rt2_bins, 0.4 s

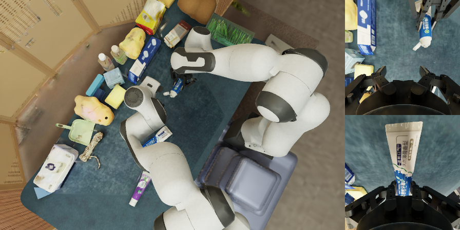R 452 -240 94, 0 50 -87, -100 -1 0, 30. L 524 -104 142, 2 -22 -98, -100 -1 -1, 85. Camera 315 61 1283, 7 -13 -99, -86 -51 0

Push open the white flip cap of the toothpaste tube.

0 128 128 128 128 128 128 255 128 128 128 128 128 128 0
